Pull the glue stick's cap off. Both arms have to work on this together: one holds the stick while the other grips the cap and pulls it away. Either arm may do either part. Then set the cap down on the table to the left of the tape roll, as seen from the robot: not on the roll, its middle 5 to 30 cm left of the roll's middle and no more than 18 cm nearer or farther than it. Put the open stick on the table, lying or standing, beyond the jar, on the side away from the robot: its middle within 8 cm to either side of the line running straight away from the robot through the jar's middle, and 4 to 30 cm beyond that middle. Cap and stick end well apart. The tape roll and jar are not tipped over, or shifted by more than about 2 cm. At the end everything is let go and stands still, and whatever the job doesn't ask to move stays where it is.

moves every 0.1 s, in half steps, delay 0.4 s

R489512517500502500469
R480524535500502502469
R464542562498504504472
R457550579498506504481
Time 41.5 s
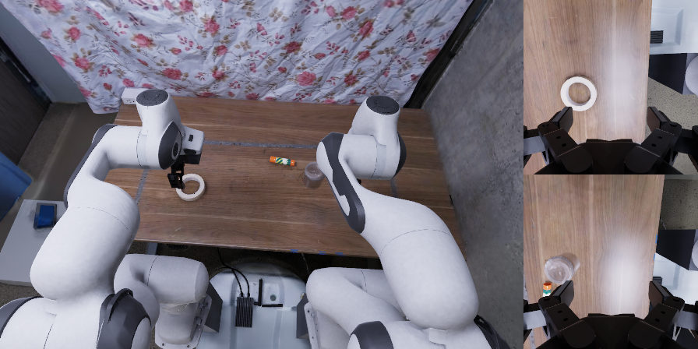C560 R567708371500600503497503400085e561625251 L443712376501600498492498400085e435625259

R449556589500504502490
R446558594500504502500
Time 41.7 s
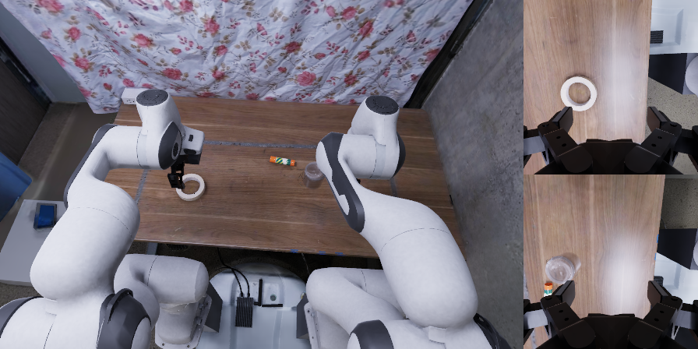C560 R565710374500600503496503400073e561624255 L443712376501600498492498400085e435625259

R444560594498506504500
R446558596498506504500
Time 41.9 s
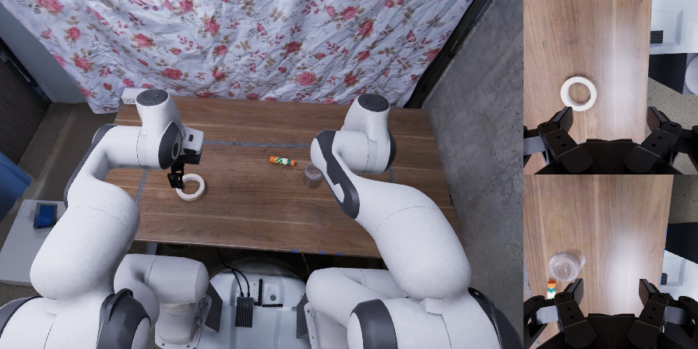C560 R561715382498600502493502400055e561620264 L443712376501600498492498400085e435625259

R446560596500506504500
R446560594500506504500
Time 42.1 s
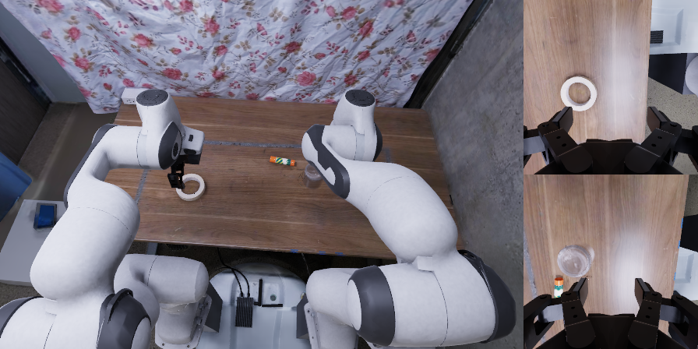C560 R557720388498600503493502400054e561618274 L443712376501600498492498400085e435625259

R446564592498504504500
R448566591498504504500
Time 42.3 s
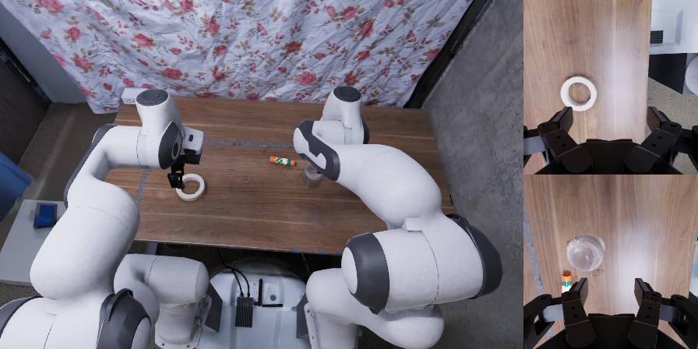C560 R551726398496600502490502400054e561617287 L443712376501600498492498400085e435625259

R449572587500506504500
R451576583500506502500
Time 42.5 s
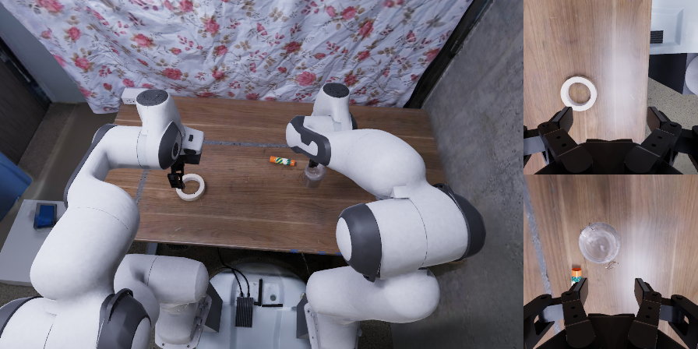C560 R544734410495600503487502401054e560619302 L443712376501600498492498400085e435625259

R462576564500504502500
R469572550498504502500
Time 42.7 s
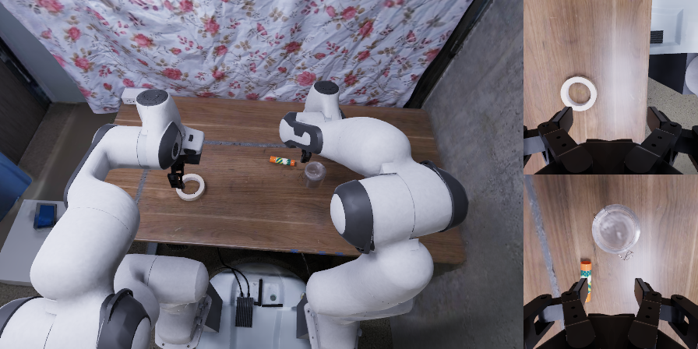C560 R540739417493600502486501401054e560621311 L443712376501600498492498400085e435625259

R487554523500504502500
R491538509500504502500
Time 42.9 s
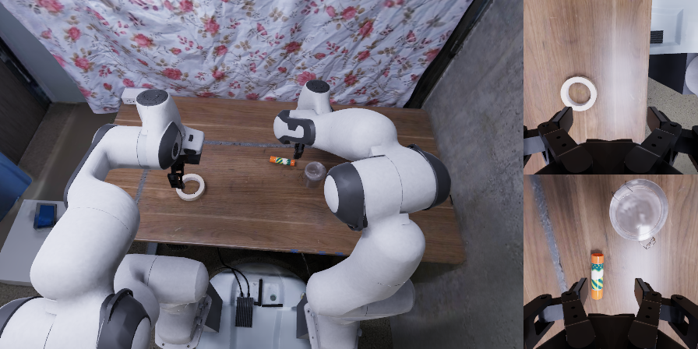C560 R534749427492600502484501401054e558627325 L443712376501600498492498400085e435625259

R496516500
R498504500
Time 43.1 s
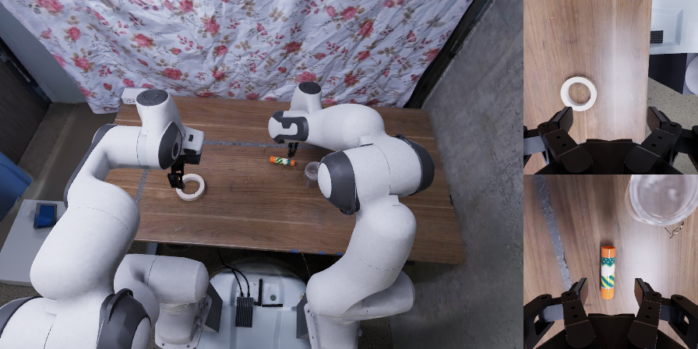C560 R531755431491600502483500402054e557630332 L443712376501600498492498400085e435625259

hold
hold
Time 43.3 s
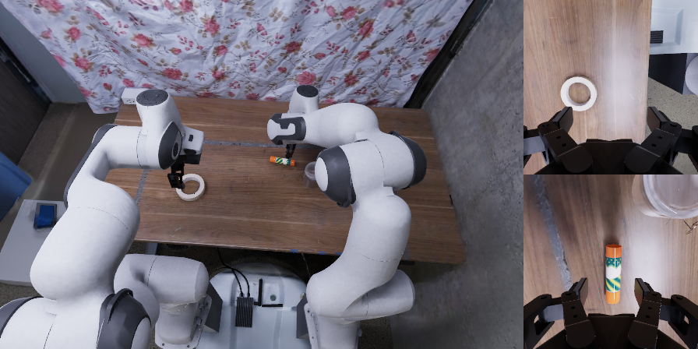C560 R530760433491600502481500402054e557633336 L443712376501600498492498400085e435625259

hold
hold
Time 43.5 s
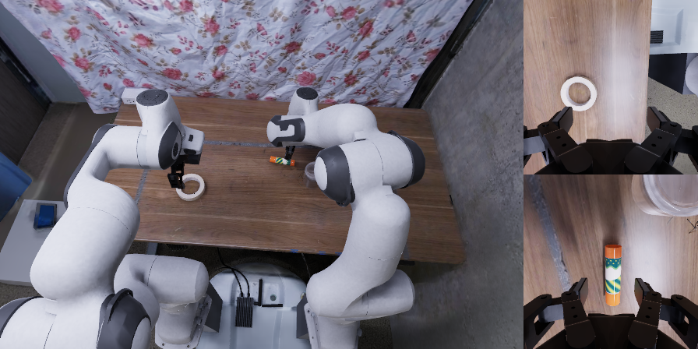C560 R530762433490600502480500402054e557634336 L443712376501600498492498400085e435625259

hold
R500524498
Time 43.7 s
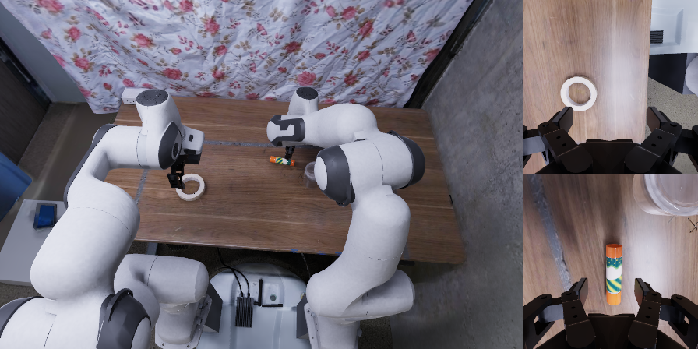C560 R530761433490599502480500402054e557634337 L443712376501600498492498400085e435625259

R500546494
R500568496
R498570498
R496554500
R496542502
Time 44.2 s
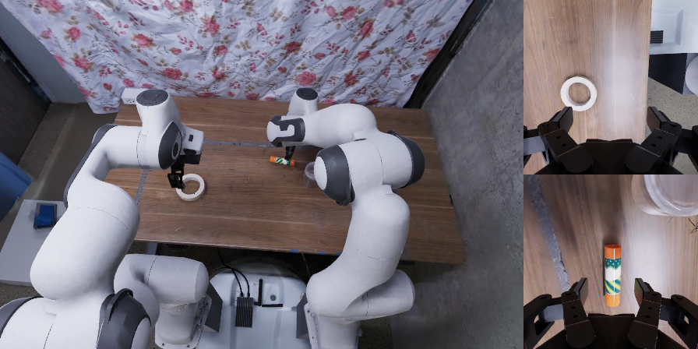C560 R530764433490599502480500402054e557635338 L443712376501600498492498400085e435625259

R498522504500500500460
R500514504500502500460
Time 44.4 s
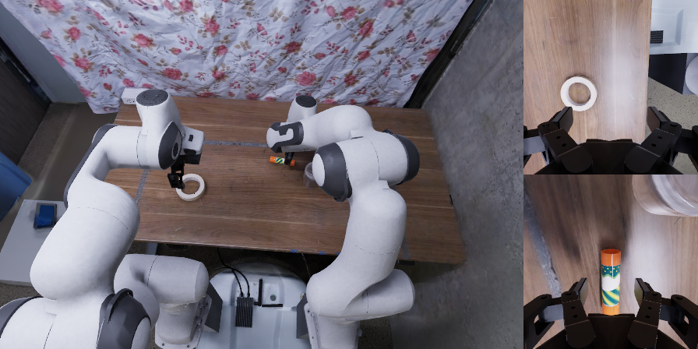C560 R530771432490599502480500402054e557637341 L443712376501600498492498400085e435625259

R500504502500500500460
R500500500502500500460
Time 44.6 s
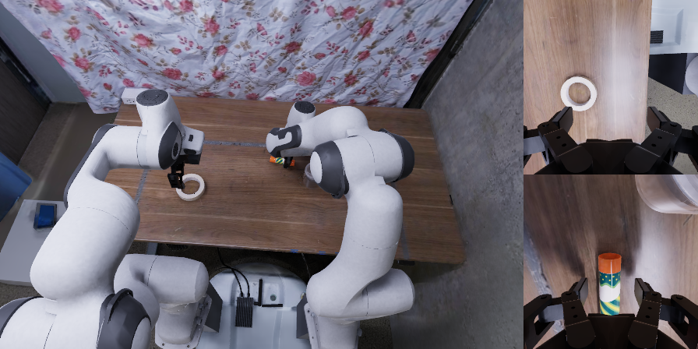C560 R529777432490599502480500402054e556640344 L443712376501600498492498400085e435625259

R500500500502500500468
R500500498500500500475
